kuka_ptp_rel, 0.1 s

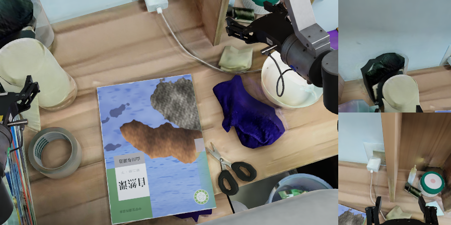R joints -8 12 3 -126 10 62 5, 471 -224 195, 82 11 -56, 13 -99 0, 70. L joints 7 18 1 -125 -23 60 6, 471 230 188, 81 -11 -58, -14 -99 -1, 70. Camera 111 48 865, 32 -10 -94, -31 -95 0

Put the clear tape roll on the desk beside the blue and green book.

L: PTP_REL {A1 0.33, A2 1.37, A3 0.16, A4 -0.61, A5 -0.56, A6 2.29, A7 -1.21}
L: GRIP(40.1)
